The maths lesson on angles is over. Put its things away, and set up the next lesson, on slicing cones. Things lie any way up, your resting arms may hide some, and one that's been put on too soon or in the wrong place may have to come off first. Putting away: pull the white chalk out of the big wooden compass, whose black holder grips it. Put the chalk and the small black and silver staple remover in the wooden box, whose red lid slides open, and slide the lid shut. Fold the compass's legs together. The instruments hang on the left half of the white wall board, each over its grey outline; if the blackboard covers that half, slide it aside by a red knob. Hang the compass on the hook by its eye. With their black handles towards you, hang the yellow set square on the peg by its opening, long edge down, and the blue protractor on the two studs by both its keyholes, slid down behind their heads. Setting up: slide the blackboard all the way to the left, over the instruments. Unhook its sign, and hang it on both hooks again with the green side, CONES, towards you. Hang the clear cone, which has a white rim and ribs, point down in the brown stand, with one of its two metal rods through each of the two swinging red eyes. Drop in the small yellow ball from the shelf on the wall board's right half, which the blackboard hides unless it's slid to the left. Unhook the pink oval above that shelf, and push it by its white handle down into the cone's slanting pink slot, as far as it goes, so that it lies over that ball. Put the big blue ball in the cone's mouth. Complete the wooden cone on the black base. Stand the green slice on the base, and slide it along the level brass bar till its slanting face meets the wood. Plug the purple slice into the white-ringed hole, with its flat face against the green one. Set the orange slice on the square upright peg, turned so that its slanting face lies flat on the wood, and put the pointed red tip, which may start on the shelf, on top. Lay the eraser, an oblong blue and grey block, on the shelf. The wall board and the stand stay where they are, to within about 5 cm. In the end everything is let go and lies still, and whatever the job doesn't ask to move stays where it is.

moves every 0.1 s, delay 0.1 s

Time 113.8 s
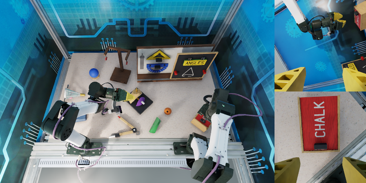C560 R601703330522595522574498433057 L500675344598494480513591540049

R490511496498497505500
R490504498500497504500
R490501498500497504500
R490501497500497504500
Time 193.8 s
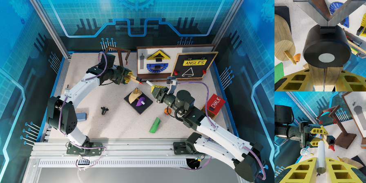C560 R523667357432513572564559549010 L494687385571562534532429563026

R502515497497499497490 L498503503
R502516497497499497491 L498503503
R502515497497499497491 L499501502
R502515497497499497491
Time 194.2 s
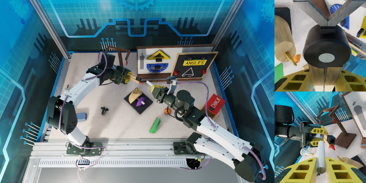C560 R523668357432513572564559549010 L494688386570562534531430564026

R502515497497499497491
R502515496497499497491
R502515497497499497491
R502515497497499497491
R502515497497499497491
R502515497497499497491
R502515497497499497491
R501514497497499497491
R501511497498499497491
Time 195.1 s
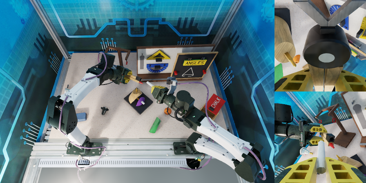C560 R523669356432514572564559549010 L494687386570562535531429564026

R501511497498499498491
R501510498498499498491
R501510498498499498491
R501510498
R501510498
R508520495491501494491
R516531491484503490491
R532536485478506488491
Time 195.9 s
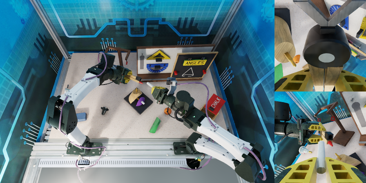C560 R524671356433518572566559547010 L494687386570562535531429564026

R545534482474510487491
R555528479472512488491
R558527474469511488491
R561532474466513487491
